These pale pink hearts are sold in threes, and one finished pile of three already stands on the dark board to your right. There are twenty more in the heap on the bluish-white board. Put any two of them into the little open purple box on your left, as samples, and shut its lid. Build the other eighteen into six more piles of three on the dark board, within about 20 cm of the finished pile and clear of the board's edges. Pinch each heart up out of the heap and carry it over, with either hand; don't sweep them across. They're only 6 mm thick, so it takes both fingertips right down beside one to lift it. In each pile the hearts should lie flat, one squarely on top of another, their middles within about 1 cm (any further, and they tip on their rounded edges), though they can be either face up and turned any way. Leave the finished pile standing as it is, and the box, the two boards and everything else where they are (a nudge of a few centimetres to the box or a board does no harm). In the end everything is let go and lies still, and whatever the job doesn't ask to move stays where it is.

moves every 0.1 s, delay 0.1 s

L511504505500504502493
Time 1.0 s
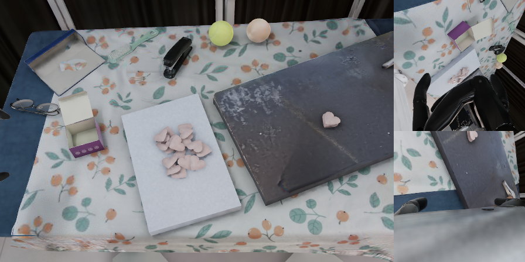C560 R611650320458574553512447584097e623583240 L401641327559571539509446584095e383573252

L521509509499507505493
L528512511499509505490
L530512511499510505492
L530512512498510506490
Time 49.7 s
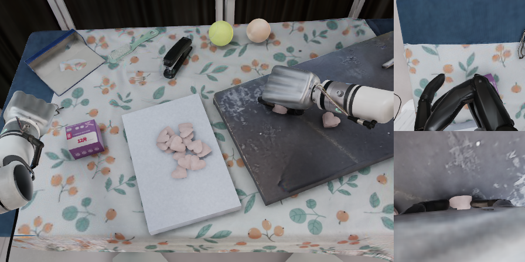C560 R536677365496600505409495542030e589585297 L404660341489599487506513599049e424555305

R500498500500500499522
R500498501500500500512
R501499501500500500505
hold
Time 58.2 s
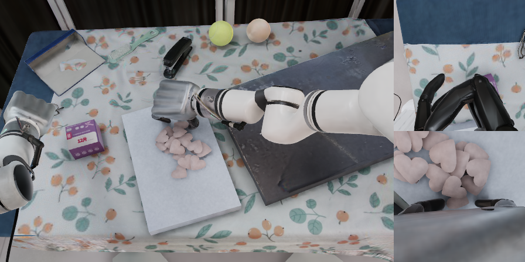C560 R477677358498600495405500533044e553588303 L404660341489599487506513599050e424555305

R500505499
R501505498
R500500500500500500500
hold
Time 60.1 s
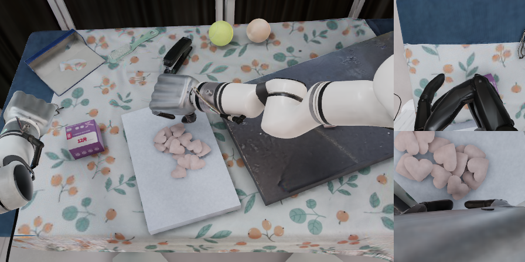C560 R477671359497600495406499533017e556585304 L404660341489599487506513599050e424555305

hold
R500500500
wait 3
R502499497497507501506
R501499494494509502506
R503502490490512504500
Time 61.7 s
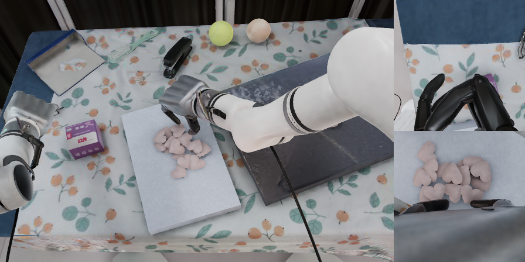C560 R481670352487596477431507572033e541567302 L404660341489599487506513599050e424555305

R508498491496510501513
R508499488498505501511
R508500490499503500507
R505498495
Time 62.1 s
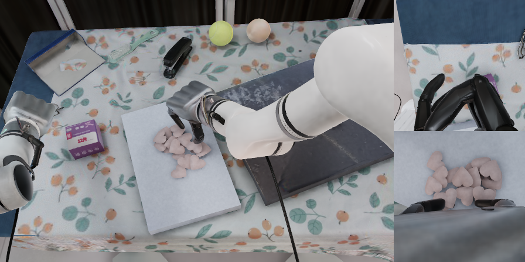C560 R484670347483595473440511579043e537563301 L404660341489599487506513599050e424555305

R504499496
R504501496
R504502496
R505502496
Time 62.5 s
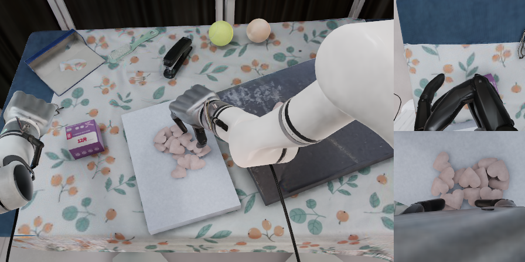C560 R486670345483595474440511579044e537562300 L404660341489599487506513599050e424555305

R505502495
R504502496
R502501499
hold
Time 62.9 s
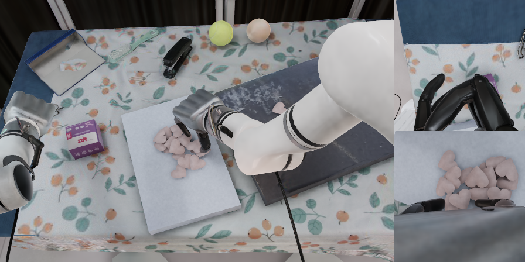C560 R487671343483595474440511579044e538563301 L404660341489599487506513599050e424555305

hold
hold
R500503500500501501496
R500505500
R500507500
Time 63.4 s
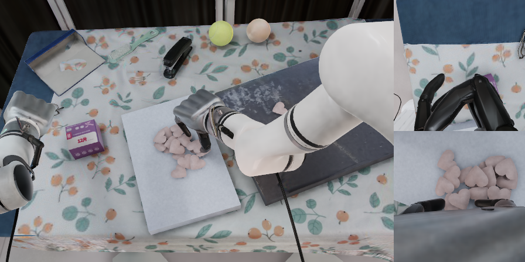C560 R487672343482595474441511580044e538564301 L404660341489599487506513599050e424555305

R500507500
R500507500
R500506500
R500500500
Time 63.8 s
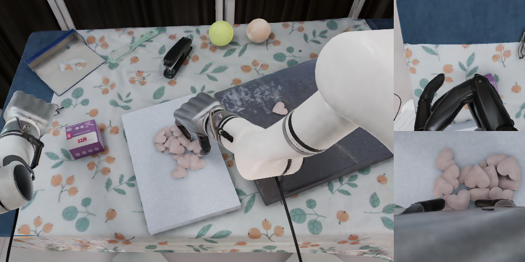C560 R487674343482595474441510580044e538566301 L404660341489599487506513599050e424555305

R500500500
hold
hold
R500501500500500500486
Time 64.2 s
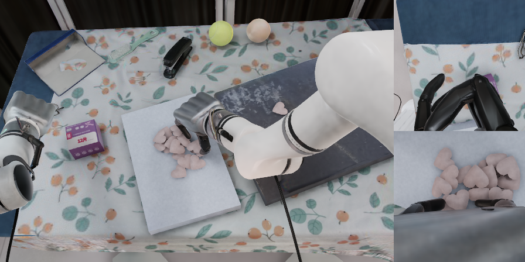C560 R487674343482595474441510580044e538566301 L404660341489599487506513599050e424555305

R500502500500500500486
R500502499500500500482
R500501500500500500487
R500500500500500500492
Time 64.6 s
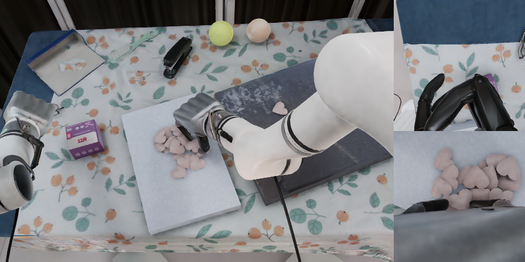C560 R487675343482595474441510580027e538567301 L404660341489599487506513599050e424555305

hold
hold
hold
hold
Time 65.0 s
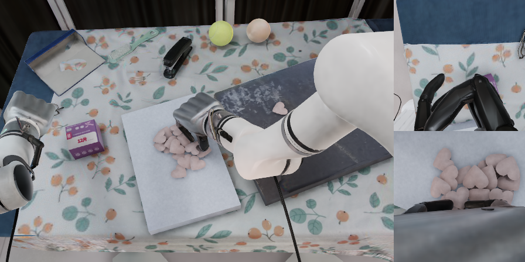C560 R487675343482595474441510580016e538566301 L404660341489599487506513599050e424555305

hold
R501496500
R501492500
R499487502
R499484502
R499489501
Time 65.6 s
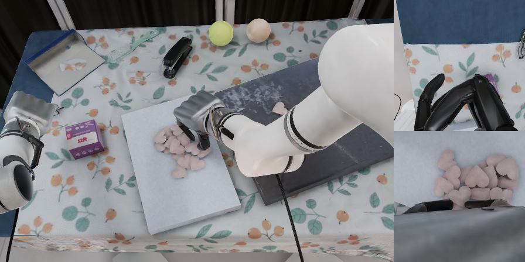C560 R487672343482595474441511580016e539564301 L404660341489599487506513599050e424555305

R499495502
R499498500
R498498500
R498498501
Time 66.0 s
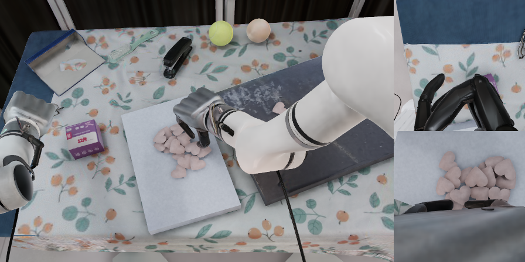C560 R487670343482595474441511580016e539562301 L404660341489599487506513599050e424555305

R499499501
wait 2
R496499496503493500509
R494499492505486500509
R494501488504484500512
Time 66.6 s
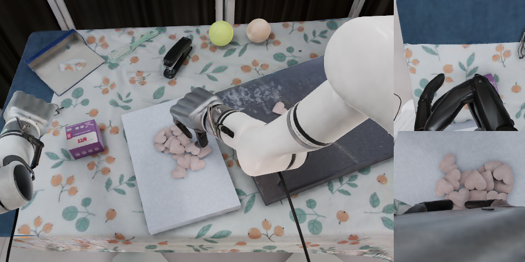C560 R486669342484596475435508576017e540562301 L404660341489599487506513599050e424555305

R494500489504484500512
R494500489505484500516
R495501489505484499513
R494502488505484499516
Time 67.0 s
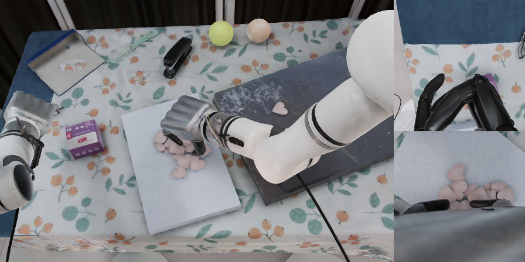C560 R483669337490597479419504559031e546565303 L404660341489599487506513599050e424555305

R494502489505484500513
R494503489504484500510
R494504488504484499506
R495505489504485499505
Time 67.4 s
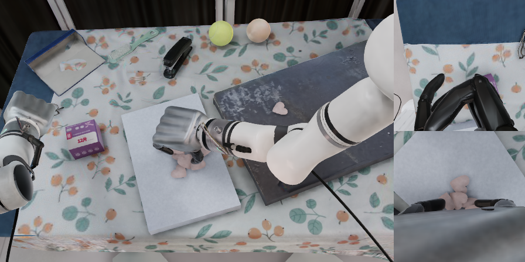C560 R480670333495599484408501539043e551568304 L404660341489599487506513599050e424555305

R496506490503487500500
R497506492503489500500
R498506493502492499500
R498506494502493499500
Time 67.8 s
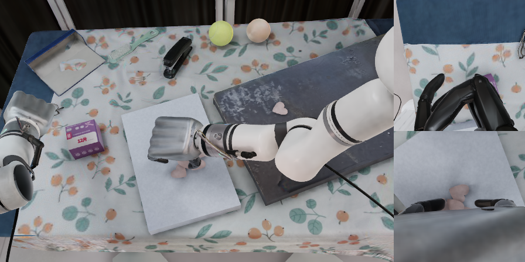C560 R478671330497599489402500522044e554571305 L404660341489599487506513599050e424555305

R498507494502493500500
R498507494501494500500
R499505496500497500500
R500502498
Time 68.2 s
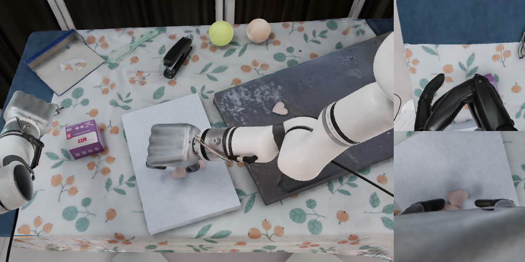C560 R477673329498600491401500514044e555574305 L404660341489599487506513599050e424555305

R500502498
R500501498
R500501498
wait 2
R501504499500500500496
R501507499
R501505500
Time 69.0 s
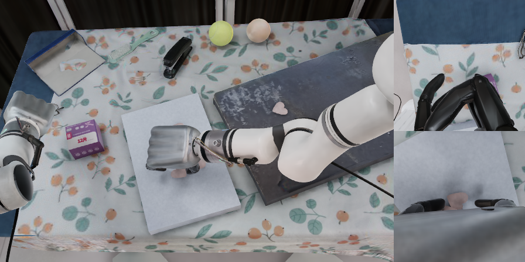C560 R477674328498600490401499514044e555575305 L404660341489599487506513599050e424555305

R501505500
R500506501
R501505500
R501504500
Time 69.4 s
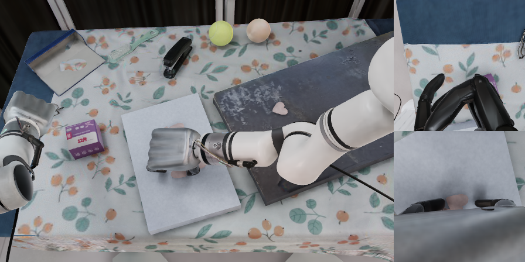C560 R477676328498600491401499514044e554577305 L404660341489599487506513599050e424555305

R501504500
R501504500
R501504500
R501504501
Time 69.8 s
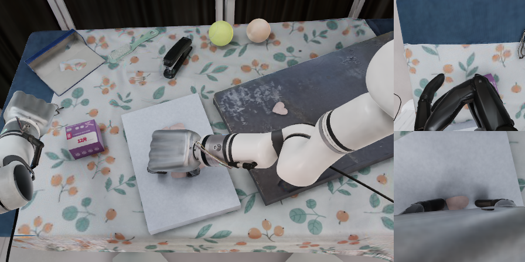C560 R477677328498600491401499514044e554578305 L404660341489599487506513599050e424555305

R500500500
R500500500500500500500
hold
hold
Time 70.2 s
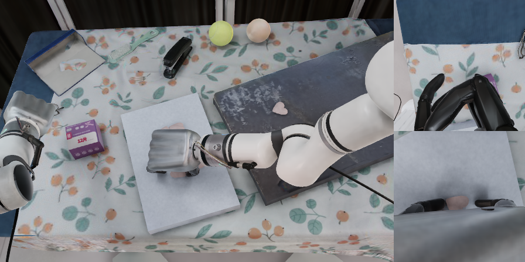C560 R476677328497600491401499514044e554578305 L404660341489599487506513599050e424555305

R500501500500500500486
R500502500500500500486
R500502500500500500482
R501501500500500500487
R501500500500500500491
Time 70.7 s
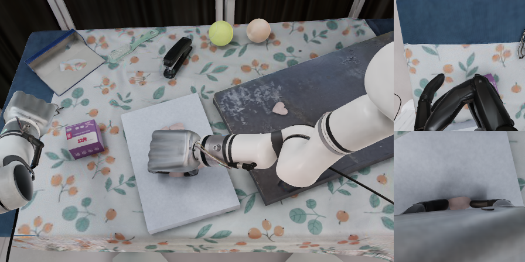C560 R476678328497600491401499514031e554578305 L404660341489599487506513599050e424555305

R500500500500500500492
R500500500500500500492
R500497501
R500493501
R500483501
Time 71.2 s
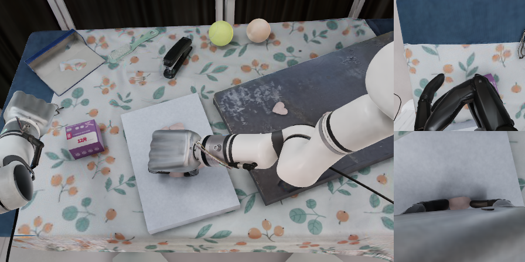C560 R477677328497599490401499514030e554578305 L404660341489599487506513599050e424555305

R499474501
R498481502
R499494502
hold
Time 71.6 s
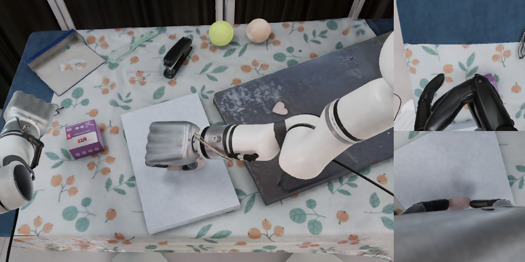C560 R476670328497600491401498514030e555572305 L404660341489599487506513599050e424555305

hold
hold
R510497506500502500490
R520494513501504499490
R527494519501506499490
